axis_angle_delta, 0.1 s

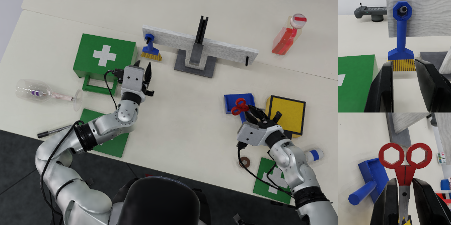R 346 -154 101, 66 59 -47, 66 -17 73, 15. L 394 148 126, 97 -1 -24, -1 -100 1, 23. Camera 74 -2 940, 25 6 -97, 24 -97 0

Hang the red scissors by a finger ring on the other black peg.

right position: 2.7 2.0 1.8; rotation: 0.69 -0.31 -0.66 18.2; gripper: 0.0
left rotation: 0.28 0.15 0.95 0.1; gripper: 2.3
